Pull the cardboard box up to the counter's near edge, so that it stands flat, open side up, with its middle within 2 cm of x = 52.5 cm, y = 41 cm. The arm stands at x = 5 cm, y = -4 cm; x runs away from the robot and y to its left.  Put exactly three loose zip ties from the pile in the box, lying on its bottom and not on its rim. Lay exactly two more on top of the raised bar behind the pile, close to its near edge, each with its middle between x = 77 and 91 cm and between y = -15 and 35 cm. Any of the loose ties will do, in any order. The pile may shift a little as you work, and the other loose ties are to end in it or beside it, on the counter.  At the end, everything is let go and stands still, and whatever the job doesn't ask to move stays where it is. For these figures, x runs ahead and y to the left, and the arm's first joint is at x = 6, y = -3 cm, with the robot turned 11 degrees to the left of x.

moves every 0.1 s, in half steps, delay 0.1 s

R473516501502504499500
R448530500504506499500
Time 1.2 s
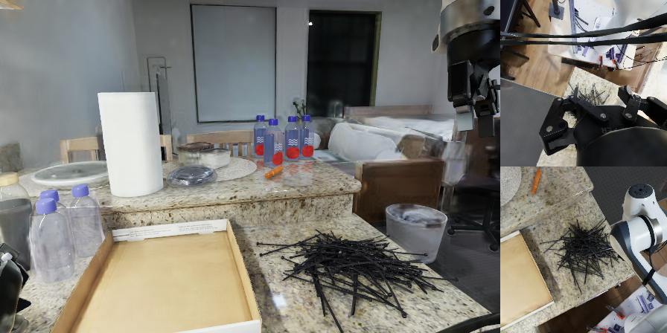C513 R594520372497595470419480445089e606447274

R423544501508510500500
R433538499506510500500
R429542498506510500500
R424542497508512500500
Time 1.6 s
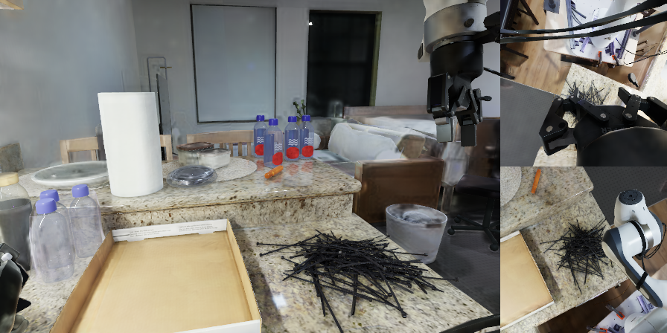C513 R586525372497596472417482447089e605446274

R414548498511514501500
R430538495508512500500
R429538493508512500500
R426540494509514502500
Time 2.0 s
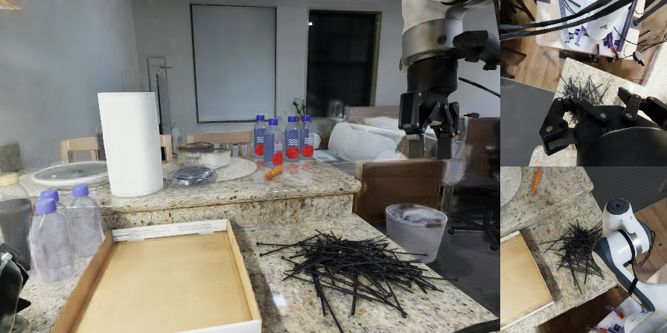C513 R576531373497597475415484449089e604446274

R416546497509514502500
R434536494506512500500
R432540495506512500500
R427542498506514500500
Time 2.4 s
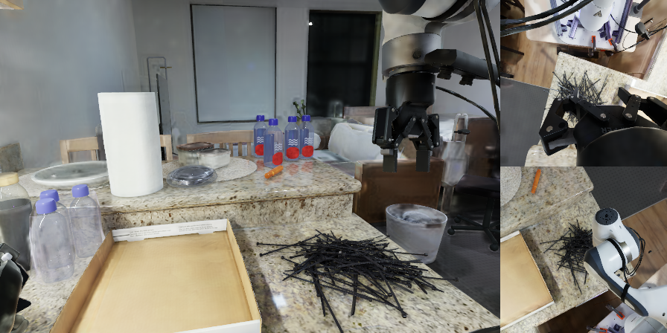C513 R566537373496598479413487453089e604446275

R414548498508514500500
R432538497506512500500
R430540497506512498500
R427542498506514500500
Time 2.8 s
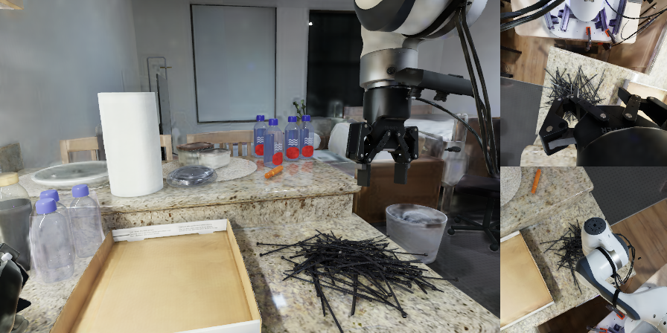C513 R556543373496598483411489456089e602445277

R416548499506516500500
R432540497504512499500
R432542495504512499500
R427544498506514498500
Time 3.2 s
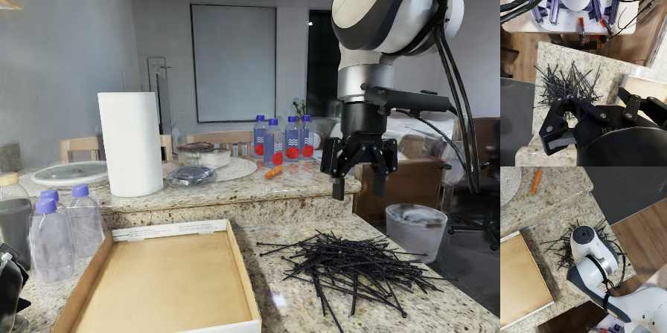C513 R546548373496599486409491460089e599444280

R416548499508514500500
R434538496506512498500
R432540495504512499500
R428542496504514499500
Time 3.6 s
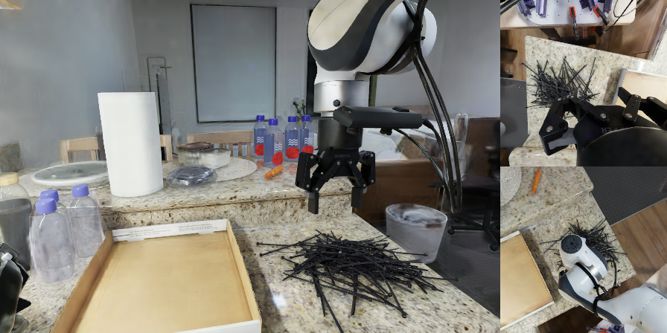C513 R536554373497599490407494464089e596443285

R416548499506516500500
R432538497504512499500
R429540498504512499500
R423540501504514499500
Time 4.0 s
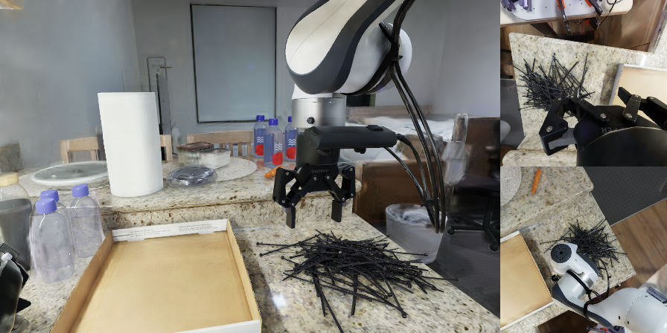C513 R527560373498600494405496469089e591443290

R412544505506516498500
R430534503504512499500
R428538504503512497500
R427542507505512494500
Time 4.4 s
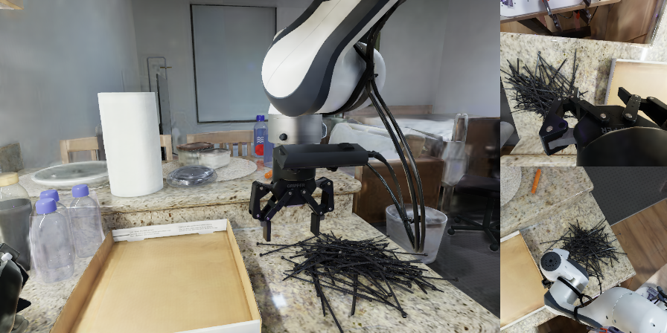C513 R516566373497600496404497474089e586443295

R417548509507514494500
R433538507505510494500
R440552507503508497500
R446564509503506497500
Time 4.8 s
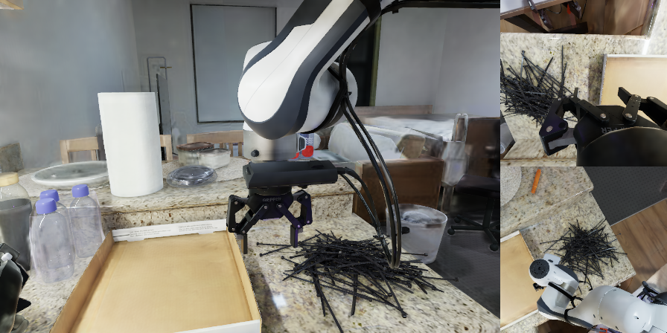C513 R506572373499600499402499479089e580444303

R451572510503504497500
R458560506
R468558505
R479550506
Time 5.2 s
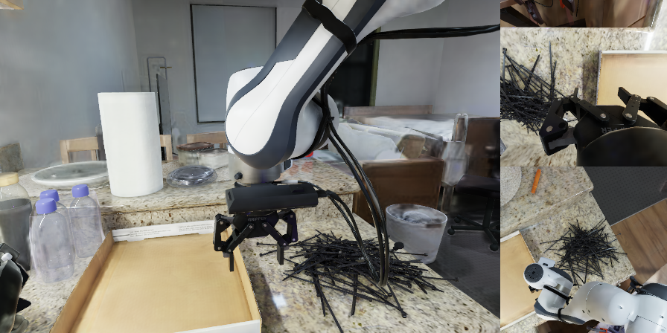C513 R501581373499600500402499480089e574446310

R487546506
R490542503
R492534502
R493528504
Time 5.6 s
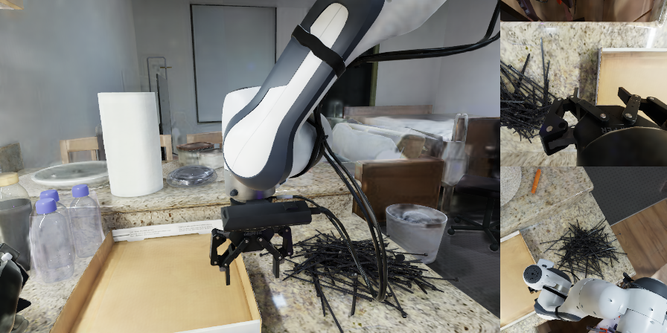C513 R499588373499600499402499480089e570448316

R493522504
R495520504
R495520504
R495520504
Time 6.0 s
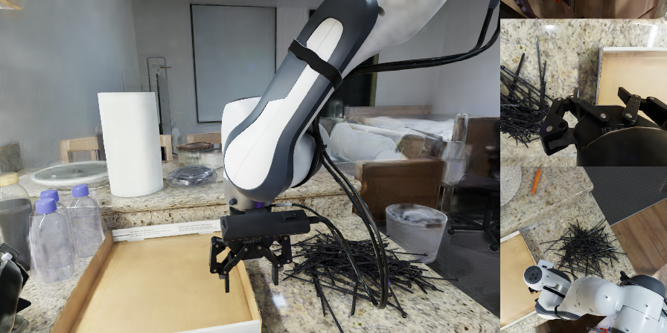C513 R499592373499600499402499480089e569449318

R495516504
R497510505
R497504505
R497502505
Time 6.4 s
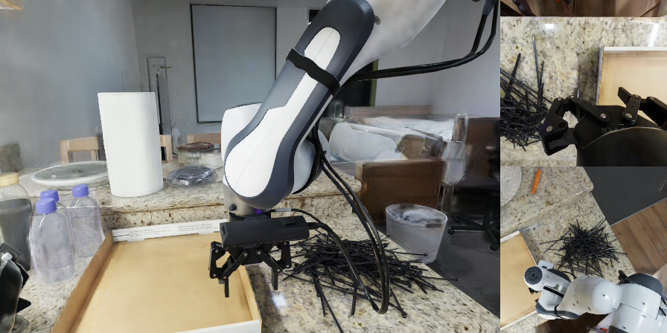C513 R499594373499600499402499480089e568450319

R497500505
R497500505
R499500504
hold
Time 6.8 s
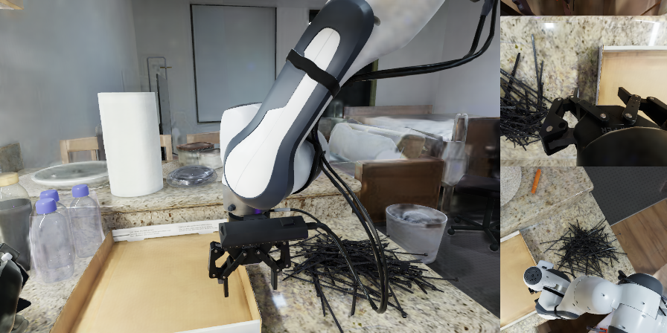C513 R498594373500600500402500480089e568450320

hold
hold
hold
hold
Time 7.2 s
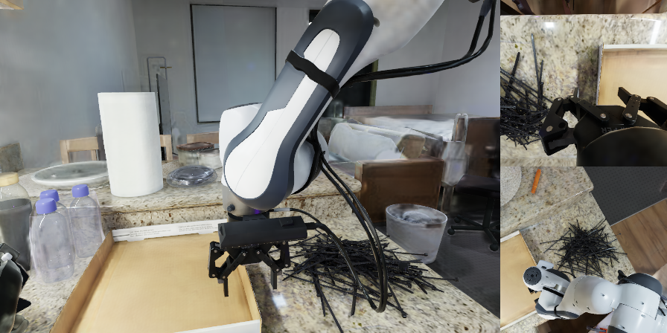C513 R498594374500600500402500481089e567450320

R500500500500500500460
R500500500500500500460
R500500500500500500460
R500500500500500500460
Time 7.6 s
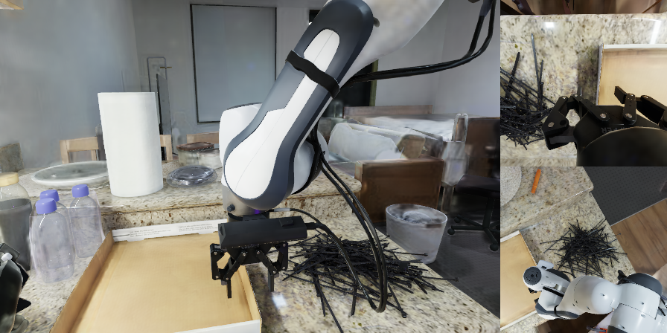C513 R498594374500600500402500481072e567450320

R500500500500500500460
R500500500500500500460
R500500500500500500460
R500500500500500500460
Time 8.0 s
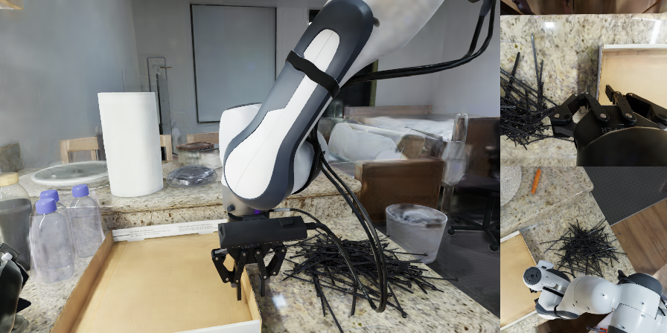C513 R498594374500600500402500481036e567450320

R500500500500500500469
R500500500500500500478
R500500500500500500487
R499500498500500500493
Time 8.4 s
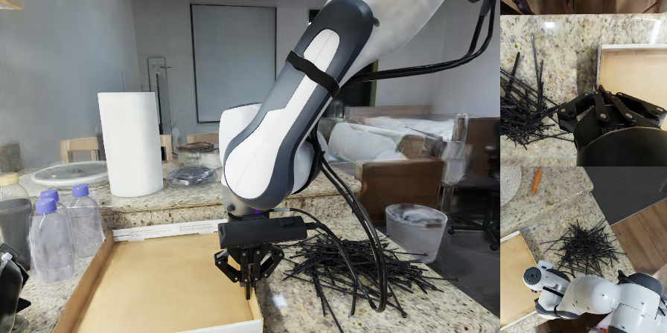C513 R498594374500600500402500481007e567450320

R504498478500500500494
R506496463500500500494
R508494450
R511494453
R515494452
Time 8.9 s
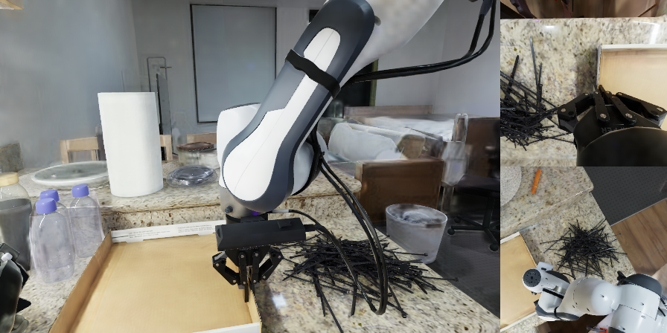C513 R498594371500600500402500481007e567450319

R518496455
R519496457
R517496458
R517498458
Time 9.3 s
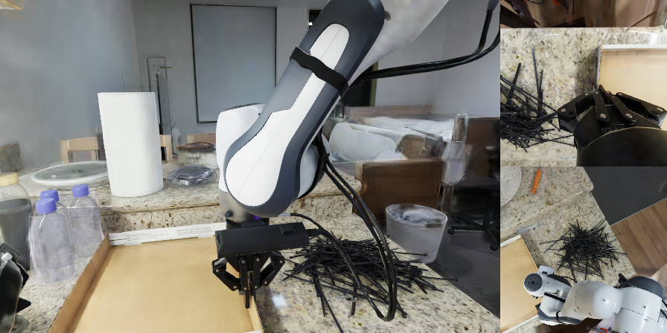C513 R498594368501600501402501480007e568449317

R517498458
R517498458
R516498462
R513498467
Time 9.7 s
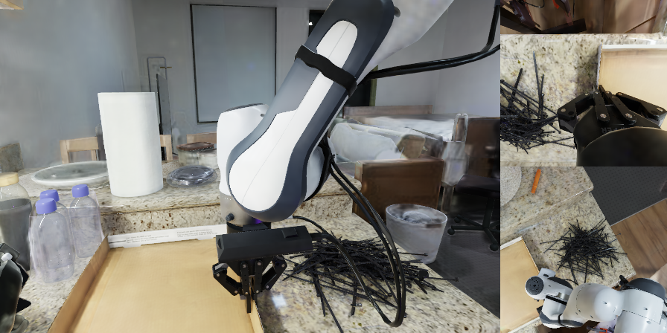C513 R499594365501600501402501480007e569448315

R513498473
R512498476
R512498478
R512498478
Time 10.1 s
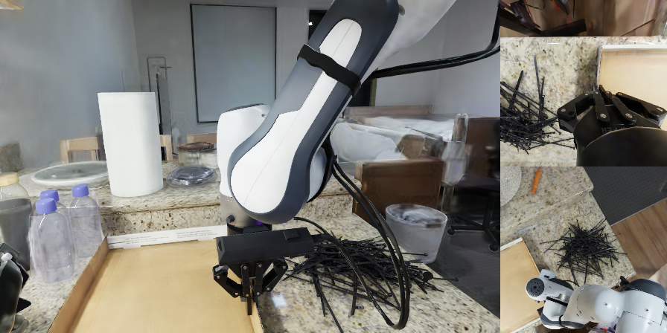C513 R499594364501600501402501480007e569448314

R511498480
R509498487
R507498494
hold
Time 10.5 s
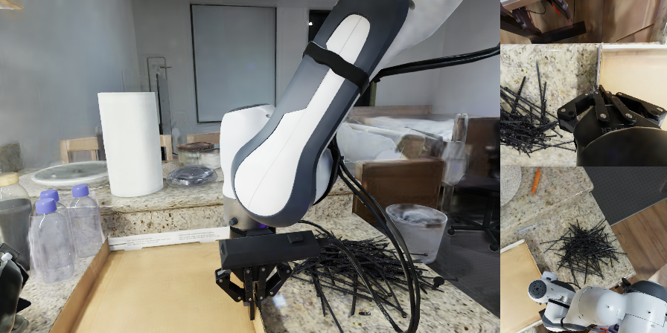C513 R500594361500600501402501481007e570448313

R500498506
R498498507
R498498507
R498498507
R496498507
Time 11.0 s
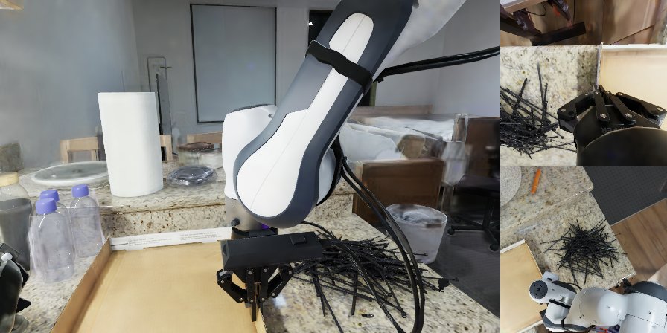C513 R501594360500600500402500481007e570447312

R495498506
R495498504
R495498504
R495498504
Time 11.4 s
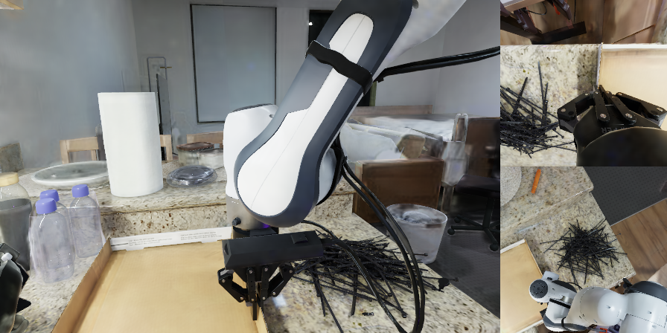C513 R501594361500600500402500481007e570447312

R494498502
R494498502
hold
hold
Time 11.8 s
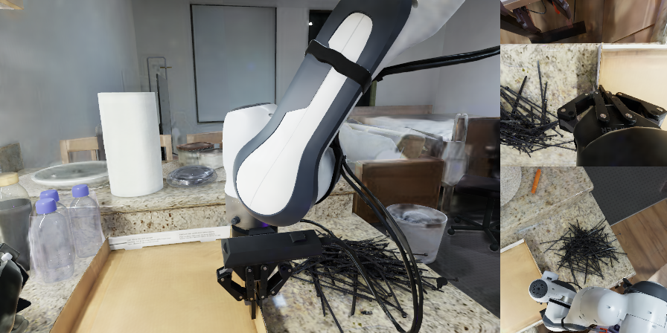C513 R501593361500600501402500481007e570447312

hold
hold
hold
R502502499498500499540
R502502499498500499540
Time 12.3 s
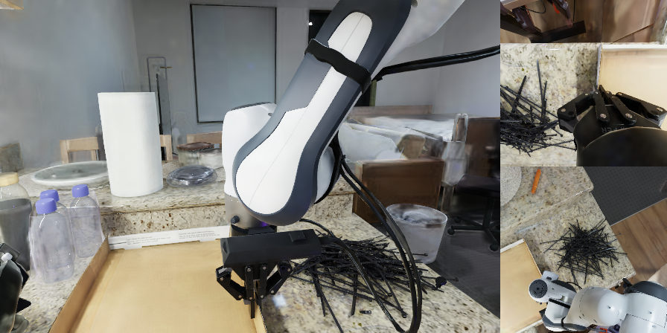C513 R500593361500600501402500481008e570447312

R504456505499500498540
R509410510499500498540
R529384544500500500540
R551374575502500499540
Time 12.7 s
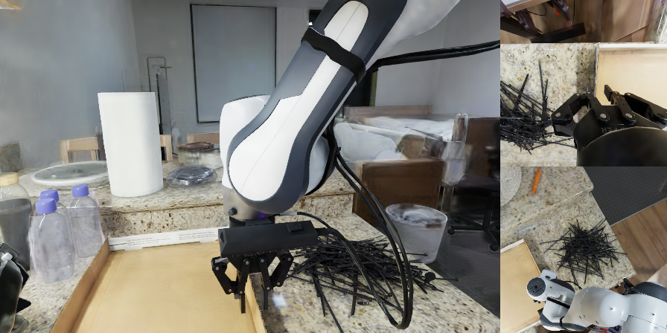C513 R500588362500600499402500481039e572447311

R571382600502500499540
R580394612502500499537
R579406615500500500528
R574410614500500500520
